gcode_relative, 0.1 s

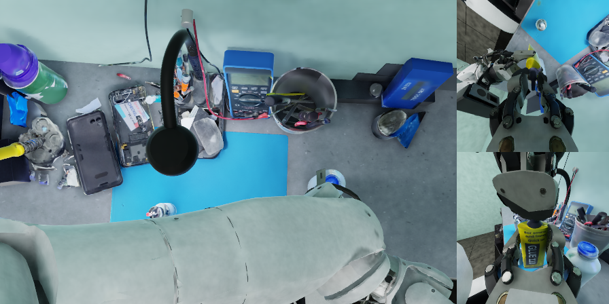R 243 -70 168, 48 86 16, 88 -48 -1, 48. L 242 -78 217, -3 -1 -100, 78 62 -3, 15. Camera 290 1 890, 11 6 -99, 1 -100 -6

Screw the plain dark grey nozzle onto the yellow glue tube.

T1 G91 G1 X0.0 Y0.0 Z0.0 A0.0 B0.0 C0.0 S3.2
T2 G91 G1 X0.0 Y0.0 Z0.0 A0.2 B0.1 C-5.8 S10.5
